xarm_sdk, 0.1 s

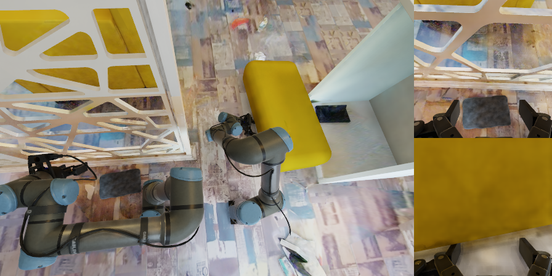R 545 -446 8, -12 -86 -50, -99 13 0, 87. L 267 517 427, 50 -1 -87, 3 -100 3, 87. Camera 71 -1 1217, 33 -6 -94, -9 -100 4
right.set_servo_cartesian([545.0, -445.6, 8.2, 179.5, -60.1, -97.2])
right.set_gripper_position(846)
left.set_servo_cartesian([266.6, 517.3, 426.8, 178.0, -29.6, 2.6])
left.set_gripper_position(848)

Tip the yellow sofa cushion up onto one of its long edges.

right.set_servo_cartesian([547.0, -448.8, 9.0, 179.6, -60.1, -97.8])
right.set_gripper_position(850)
left.set_servo_cartesian([266.7, 517.2, 426.8, 178.0, -29.6, 2.6])
left.set_gripper_position(849)
